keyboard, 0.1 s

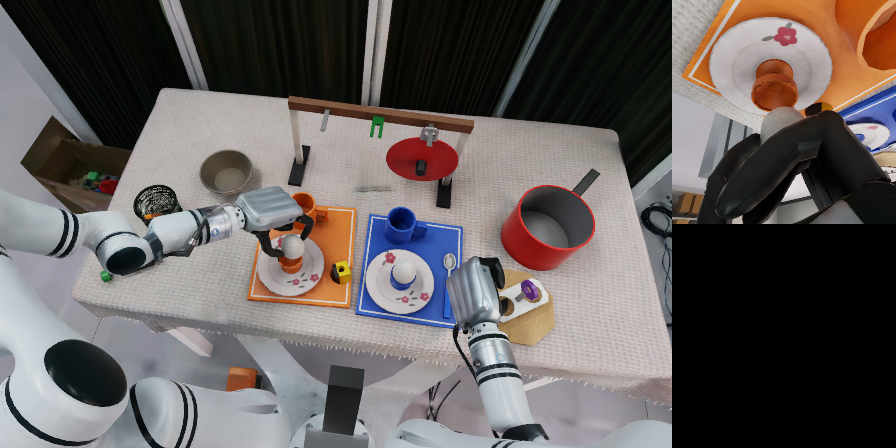R 276 712 256, 48 84 24, -44 -1 90, 56, tips -26 92 124, -40 138 137, -37 79 86, -44 88 62, -63 86 55. L -81 731 345, 35 86 -37, 78 -5 63, 41, tips 6 91 119, 25 125 143, 24 83 82, 40 84 70, 57 81 61. Camera 834, 0 88 47, 100 0 0

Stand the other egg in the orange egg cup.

R> d1 f2 e1 x1 L> a1 f2 j1 x41
